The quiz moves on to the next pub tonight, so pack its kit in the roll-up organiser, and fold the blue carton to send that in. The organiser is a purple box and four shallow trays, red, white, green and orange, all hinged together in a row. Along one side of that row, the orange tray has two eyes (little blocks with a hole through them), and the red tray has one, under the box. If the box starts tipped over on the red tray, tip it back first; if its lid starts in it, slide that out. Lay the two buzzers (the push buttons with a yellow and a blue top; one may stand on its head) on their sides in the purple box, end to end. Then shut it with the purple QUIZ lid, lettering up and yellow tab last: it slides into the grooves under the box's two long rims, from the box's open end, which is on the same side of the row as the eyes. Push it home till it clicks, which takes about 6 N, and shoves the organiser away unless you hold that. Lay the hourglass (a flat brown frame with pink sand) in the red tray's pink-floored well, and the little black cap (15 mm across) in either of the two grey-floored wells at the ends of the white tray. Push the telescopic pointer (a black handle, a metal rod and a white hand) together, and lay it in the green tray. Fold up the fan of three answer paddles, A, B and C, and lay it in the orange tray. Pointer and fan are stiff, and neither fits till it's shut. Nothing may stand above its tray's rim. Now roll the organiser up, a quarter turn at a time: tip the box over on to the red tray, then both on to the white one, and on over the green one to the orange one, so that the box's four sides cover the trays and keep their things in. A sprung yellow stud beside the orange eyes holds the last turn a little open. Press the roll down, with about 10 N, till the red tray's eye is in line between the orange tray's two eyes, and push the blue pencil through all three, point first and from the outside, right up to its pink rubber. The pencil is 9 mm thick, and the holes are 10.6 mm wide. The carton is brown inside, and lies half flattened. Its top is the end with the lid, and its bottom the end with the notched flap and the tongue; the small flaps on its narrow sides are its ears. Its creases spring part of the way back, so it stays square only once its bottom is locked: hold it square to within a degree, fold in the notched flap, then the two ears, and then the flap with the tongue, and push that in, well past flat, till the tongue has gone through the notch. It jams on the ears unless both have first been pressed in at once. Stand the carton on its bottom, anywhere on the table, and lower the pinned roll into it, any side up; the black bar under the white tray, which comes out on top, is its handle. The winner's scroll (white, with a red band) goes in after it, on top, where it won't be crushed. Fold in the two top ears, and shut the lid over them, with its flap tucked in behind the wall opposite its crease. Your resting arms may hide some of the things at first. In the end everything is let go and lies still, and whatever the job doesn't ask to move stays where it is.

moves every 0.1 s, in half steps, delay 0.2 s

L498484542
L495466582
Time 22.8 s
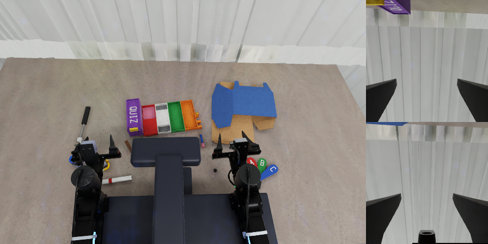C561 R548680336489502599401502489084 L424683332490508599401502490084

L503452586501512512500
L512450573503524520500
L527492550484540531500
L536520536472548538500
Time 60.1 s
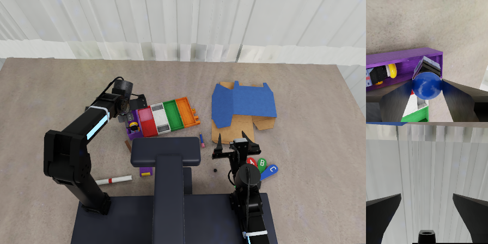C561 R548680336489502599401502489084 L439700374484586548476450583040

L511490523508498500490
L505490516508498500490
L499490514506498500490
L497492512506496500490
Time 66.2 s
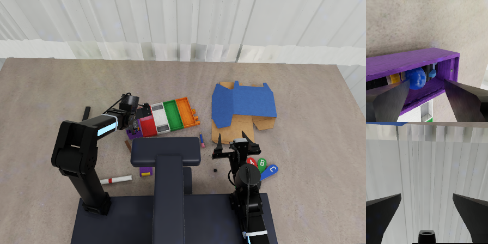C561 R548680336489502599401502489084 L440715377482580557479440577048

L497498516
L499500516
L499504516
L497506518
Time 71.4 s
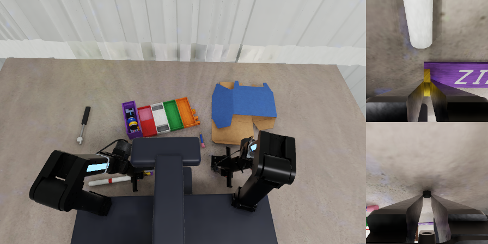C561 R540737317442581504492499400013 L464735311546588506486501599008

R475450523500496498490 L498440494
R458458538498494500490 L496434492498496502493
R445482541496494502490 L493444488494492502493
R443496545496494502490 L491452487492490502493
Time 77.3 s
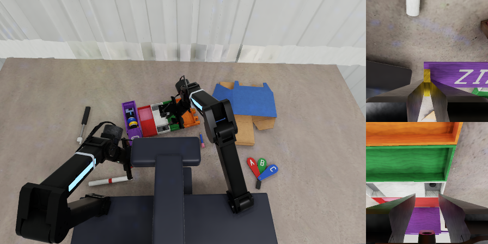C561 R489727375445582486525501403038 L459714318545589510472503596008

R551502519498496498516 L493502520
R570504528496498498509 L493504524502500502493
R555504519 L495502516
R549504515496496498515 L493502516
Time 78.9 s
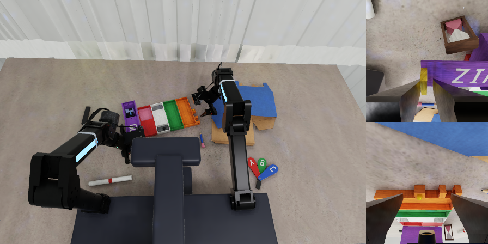C561 R523730392450585486529501404078 L454715335544589513473500596019

R498496492 L492500536494520528511
R498496494 L490502535496524536515
R498496496 L490502535494524538510
L488502531494524538514
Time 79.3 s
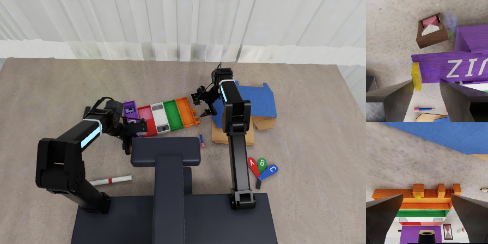C561 R523730392449585484529500404078 L454714343533594507484498599040

L488502525494520532509
L489502517494516528505
L490502505495510518500
L490502503495508516509
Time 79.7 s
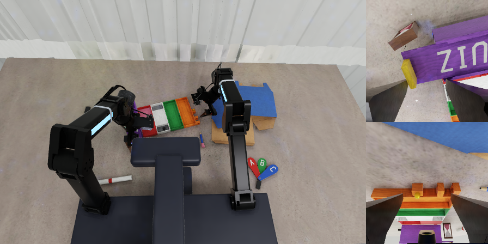C561 R523730391449585484529499404078 L453713350515599503498497600053

L490502507495508516509
L493502510495510516505
L491502510495510516500
L491500510495508516500
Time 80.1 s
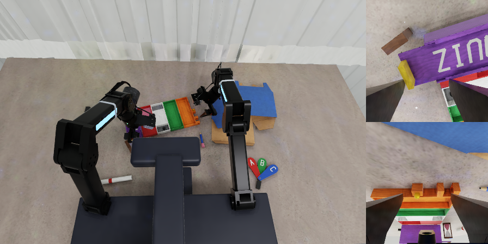C561 R523730391449584484529499404078 L453713352508600502503498600061

L492502506495506514500
L492502500495504510500
L492504496498502506500
L494504494
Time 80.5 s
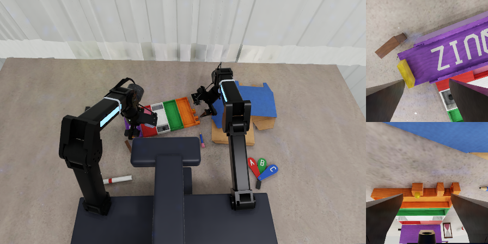C561 R523730391449584484529499404078 L452713355502600501508499600061

L494502494
L496500496
L496500496
L496502496
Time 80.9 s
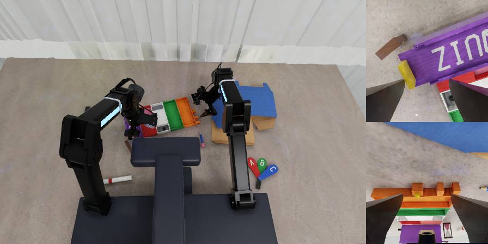C561 R523730391449584484529499404078 L452713355501600501508499600061

L496502496
L498500498
hold
hold
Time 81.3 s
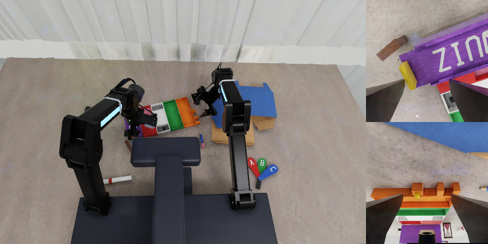C561 R523730391449584484529499404078 L452713354500600500509500600061

hold
hold
L500510500
L500520498
L502528500
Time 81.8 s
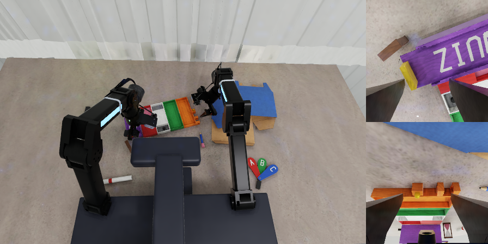C561 R523730391449584484529499404078 L452713354500600500509500600061

L502526502
L502522500
L502522506498500500493
L503520510498500502493
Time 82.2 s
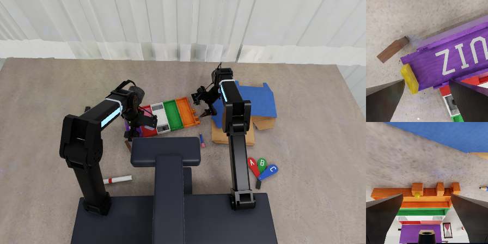C561 R523730391449584484529499404078 L452715354500600500509500600061

L503520512498500500488
L501520512498500500492
L501520512498500500487
L501520512498500500492
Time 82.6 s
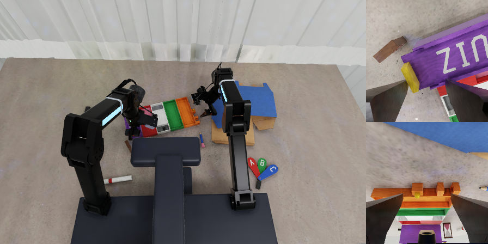C561 R523730391449584484529499404078 L452715355499600500509500600049

L501522514500500500487
L501522514500500500491
L501522512500500500493
L501520514502500500495
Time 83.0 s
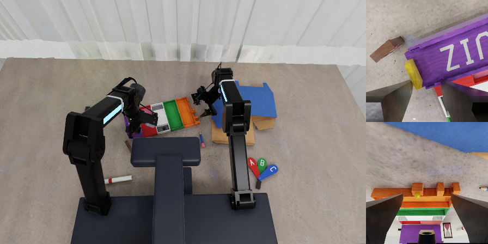C561 R523730391449584484529499404078 L452715356499600498508502600036

L501520514504500500495
L499522514504500500495
L501522514504500500505
L501522514
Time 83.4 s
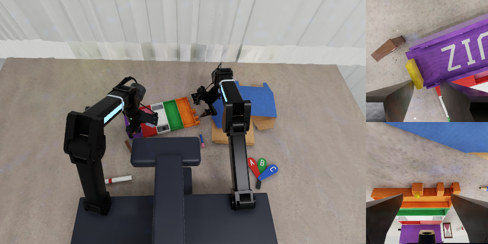C561 R523730391449584484529499404078 L452715356499600497508503600035

L499522514
L499522514
L501522514
L501522514
L499492510504500500514
L500462506504500500508
L486454493507492482505
L475456474508484466500
L466478466511478449500
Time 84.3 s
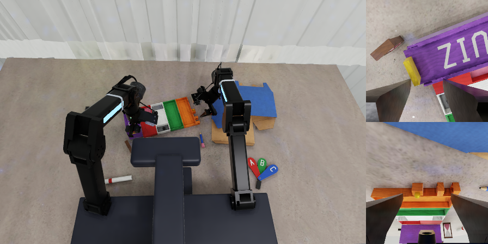C561 R523730391449584484529499404078 L452711356501600500507500600043

L470492468516476441500
L476498471520476437506
L479498477522474435506
L483502479524474435506
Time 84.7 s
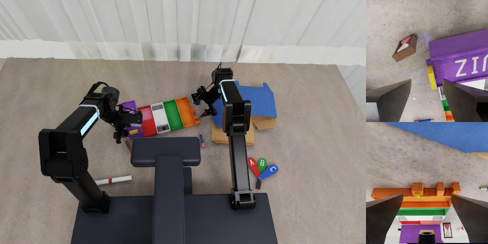C561 R523730391449584484529499404078 L444709349528596507490495599044

L485506481524476435500
L487516483526476437500
L489524483528474438500
L491536483528474438500
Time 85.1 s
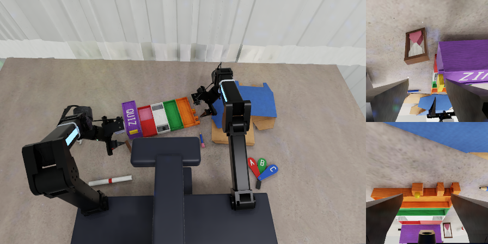C561 R523730391449584484529499404078 L439712342562573528466493594051

L493540486528474438500
L495550488530474440505
L495554488530474442505
L496530496524484465500
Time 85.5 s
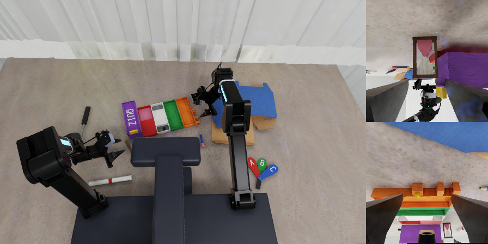C561 R523730391449584484529499404078 L437723337577540549447500585053

L496500502517494487500
L498488506510500497500
L502492500
L504494498
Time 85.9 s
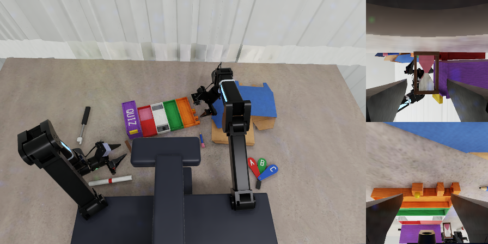C561 R523730391449584484529499404078 L436727337578524557441499581055

L504494498
L502496500
hold
hold
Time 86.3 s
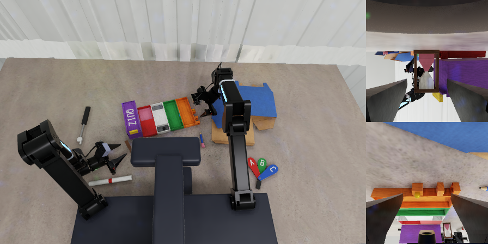C561 R523730391449584484529499404078 L436727337578523558441500581055

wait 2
L515504509
L529506518
L530508528
L524510531
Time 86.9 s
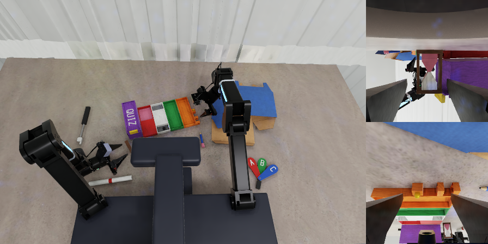C561 R523730391449584484529499404078 L439727337579523557442500581055

L511508523498494502460
L499504514498494502460
L494504508498496502460
L496506504498498502462
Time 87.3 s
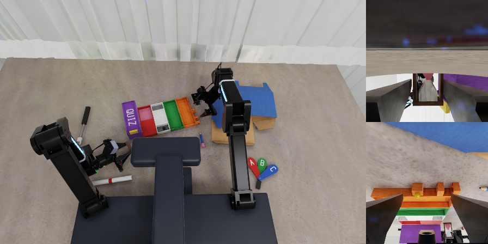C561 R523730391449584484529499404078 L444728341579521557442500581040

L496506502498498502462
L496504502498498502462
L490462507494492506490
L481420511487486509490
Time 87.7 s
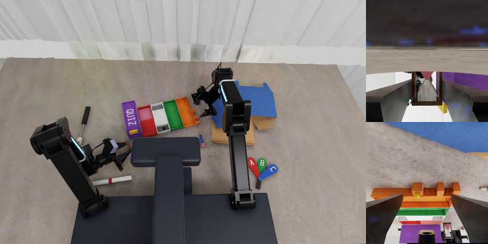C561 R523730391449584484529499404078 L443728341579522557441500581039

L473398520479476515490
L471408522465468514490
L480422533459462516490
L490430537457460515490
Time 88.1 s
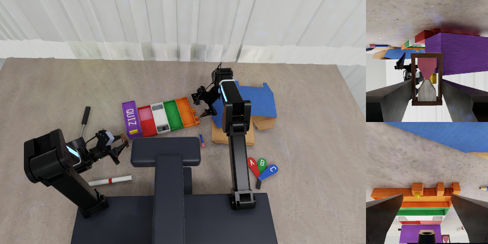C561 R523730391449584484529499404078 L439710345568534565431499573039

L501440544459458516490
L509446551461458516490
L519458555461458516490
L524462560463456518490
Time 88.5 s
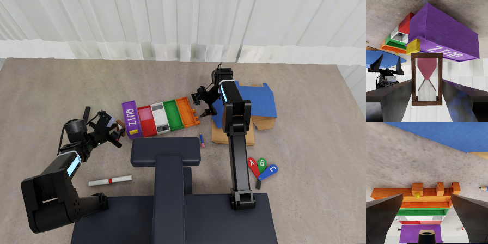C561 R523730391449584484529499404078 L440697353548557567417506555039

L530476562465456520490
L532484564467456520490
L532498562467456518490
L532506562467456518490
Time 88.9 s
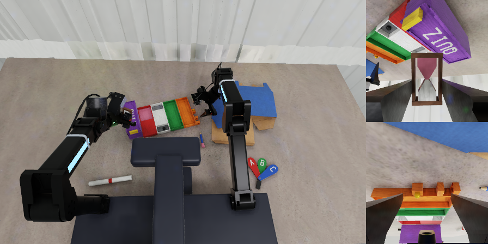C561 R523730391449584484529499404078 L446693364527574561407505535039

L530520560467456518490
L529532558467458520490
L521548551467458520490
L515558549467458520490
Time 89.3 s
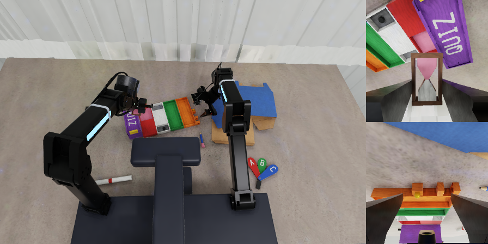C561 R523730391449584484529499404078 L454696376505588546401499512039

L503574542467458520490
L496586538467460520490
L486598529467460520490
L480606525467462522490
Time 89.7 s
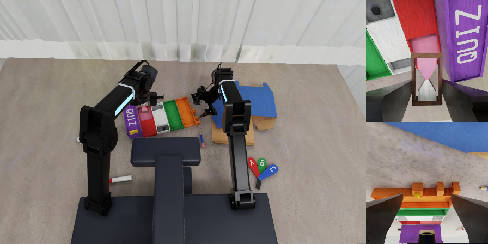C561 R523730391449584484529499404078 L458709386486596525401488489039

L481564511479476517490
L484524495489488509490
L490488499500496506490
L494490508504498504490
